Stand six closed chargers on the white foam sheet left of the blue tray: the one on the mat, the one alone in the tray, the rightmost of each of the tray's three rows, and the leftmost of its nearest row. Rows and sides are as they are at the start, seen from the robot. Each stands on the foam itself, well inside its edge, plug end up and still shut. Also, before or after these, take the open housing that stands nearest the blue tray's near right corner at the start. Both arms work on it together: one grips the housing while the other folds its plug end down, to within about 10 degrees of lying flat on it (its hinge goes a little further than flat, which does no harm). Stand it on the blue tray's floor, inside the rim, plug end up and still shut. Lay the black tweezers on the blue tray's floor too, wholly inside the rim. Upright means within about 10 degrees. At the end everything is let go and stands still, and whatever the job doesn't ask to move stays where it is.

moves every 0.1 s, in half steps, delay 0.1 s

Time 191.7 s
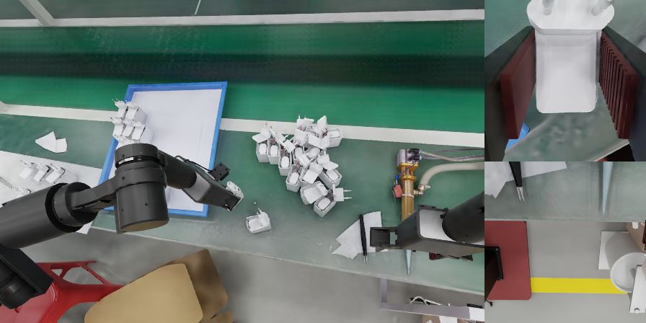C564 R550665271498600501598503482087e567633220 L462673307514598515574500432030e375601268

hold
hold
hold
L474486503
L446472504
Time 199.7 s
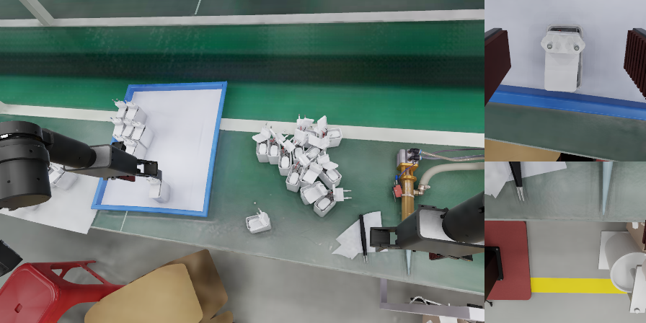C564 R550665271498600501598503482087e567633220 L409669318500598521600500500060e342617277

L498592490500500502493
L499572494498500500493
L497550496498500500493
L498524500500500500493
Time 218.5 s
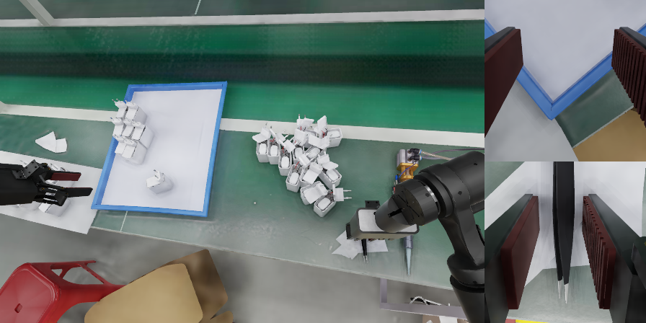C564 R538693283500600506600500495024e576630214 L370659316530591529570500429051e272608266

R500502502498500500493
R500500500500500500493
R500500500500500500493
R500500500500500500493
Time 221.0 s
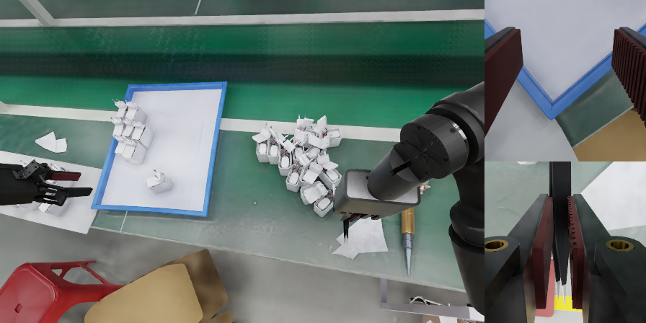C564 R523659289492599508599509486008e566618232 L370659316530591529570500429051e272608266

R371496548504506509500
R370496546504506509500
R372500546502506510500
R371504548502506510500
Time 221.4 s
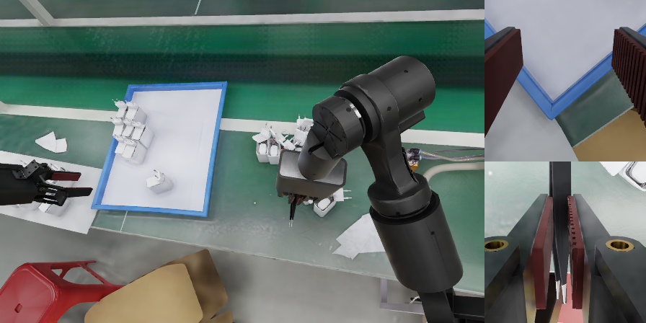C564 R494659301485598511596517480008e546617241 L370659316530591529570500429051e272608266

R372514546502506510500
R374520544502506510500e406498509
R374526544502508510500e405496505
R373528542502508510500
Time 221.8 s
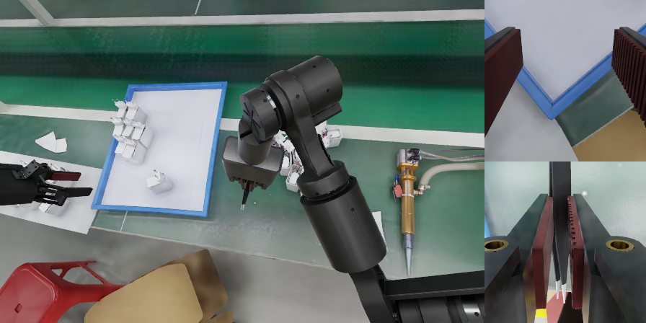C564 R468663311479597514594524474008e528615244 L370659316530591529570500429051e272608266

R377530541502506510500
R376530543502506510500
R381532540502508510500
R383532538502508510500
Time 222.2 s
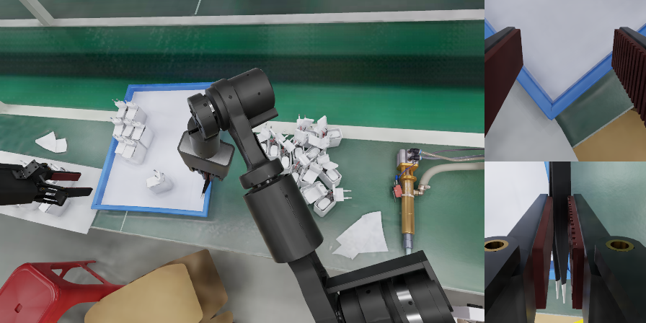C564 R446668320473595516590531470008e513612244 L370659316530591529570500429051e272608266

R412552528499504506500
R438574517498502502500
R467568508
R486558503
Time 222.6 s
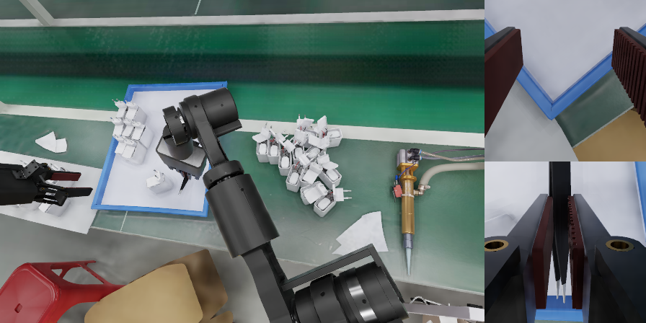C564 R430682325471594517588533467008e501607243 L370659316530591529570500429051e272608266

R494540501
R498530498
R500516498
R500504500
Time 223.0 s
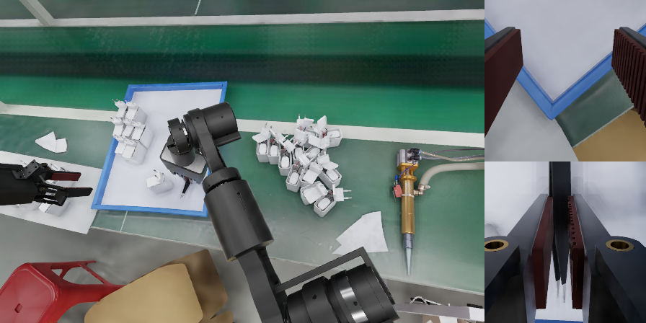C564 R429688326470594517588534467008e499607242 L370659316530591529570500429051e272608266

hold
hold
hold
R500500500500500500514
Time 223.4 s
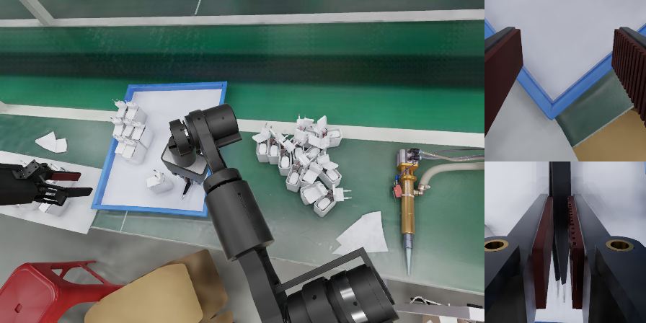C564 R429688326471594517588534467008e499607242 L370659316530591529570500429051e272608266

R500500500500500500512
R500500500500500500509
hold
hold
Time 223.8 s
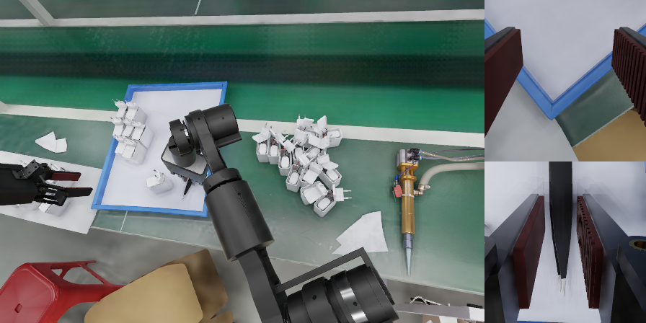C564 R429688326471594517588534467019e499607242 L370659316530591529570500429051e272608266

hold
R506470497501500494500
R509438494501502486500
R523402483501502473540
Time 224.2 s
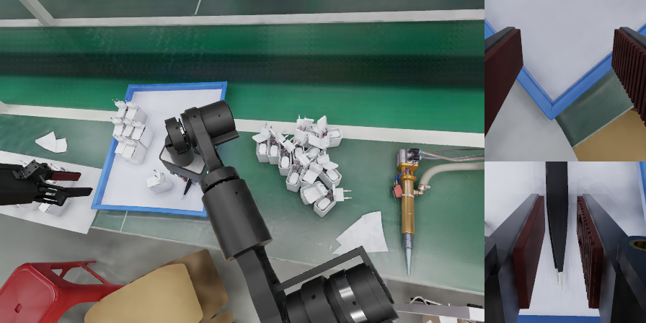C564 R430683325475595517589529466019e498604243 L370659316530591529570500429051e272608266

R539386468500502467540e476434511
R555390455500502467531
R567402445500502467511
R553428456502500475500
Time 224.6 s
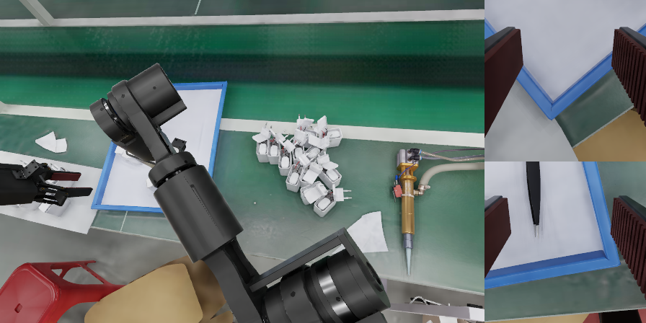C564 R438663316496599517593510464058e495595244 L370659316530591529570500429051e272608266

R539448468501500482500
R518474487501500492500
R506492497
hold
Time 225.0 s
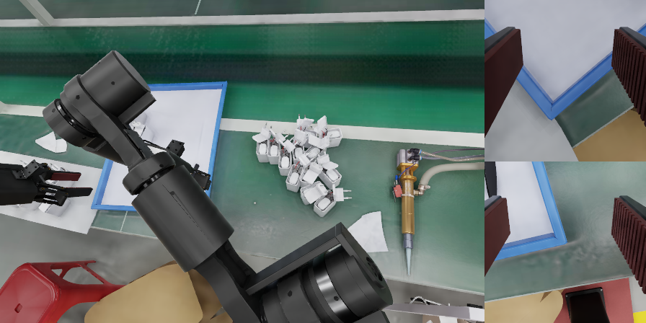C564 R445655311506598517593500464059e495593245 L370659316530591529570500429051e272608266

hold
hold
hold
hold
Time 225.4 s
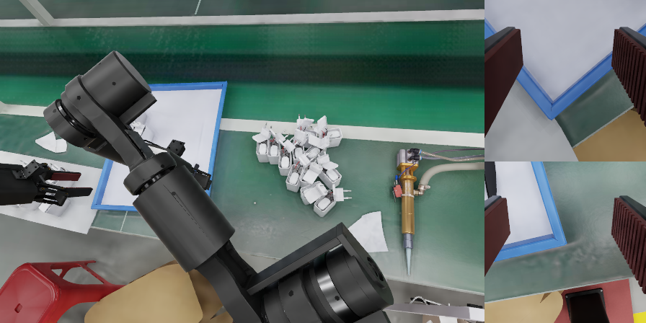C564 R445655311506598517593500464059e495593245 L370659316530591529570500429051e272608266

hold
hold
hold
hold
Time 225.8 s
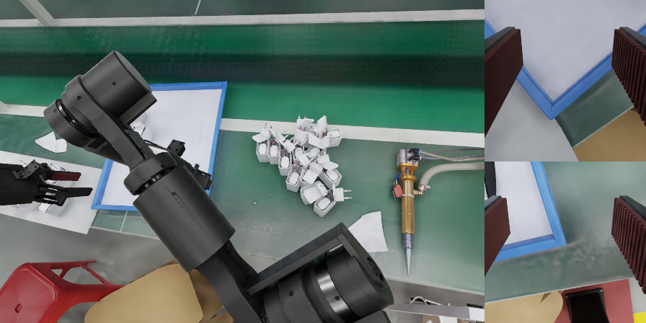C564 R445655311506598517593500464059e495593245 L370659316530591529570500429051e272608266

hold
hold
hold
hold
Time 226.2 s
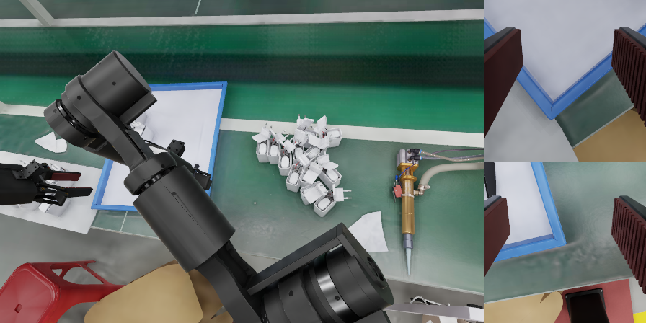C564 R445655311506598517593500464059e495593245 L370659316530591529570500429051e272608266

done
